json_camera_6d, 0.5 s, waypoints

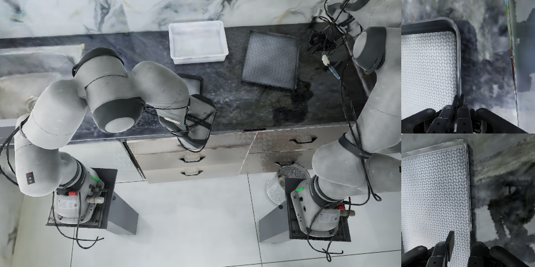R 525 -398 1323, -39 30 87, 88 40 25, 26. L -109 -107 1260, -11 -1 99, -11 99 0, 4. Camera 1125, 1 -43 -90
{"right": {"position": [0.525, -0.398, 1.323], "rotation": [0.273, -0.865, 0.421, 0.881, 0.401, 0.252], "gripper": 0.026}, "left": {"position": [-0.109, -0.107, 1.260], "rotation": [0.987, 0.109, 0.114, -0.110, 0.994, 0.000], "gripper": 0.004}}

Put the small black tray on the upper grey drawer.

{"right": {"position": [0.541, -0.397, 1.324], "rotation": [0.210, -0.876, 0.434, 0.895, 0.350, 0.275], "gripper": 0.026}, "left": {"position": [-0.099, -0.105, 1.278], "rotation": [0.994, -0.078, 0.080, 0.078, 0.997, 0.013], "gripper": 0.000}}
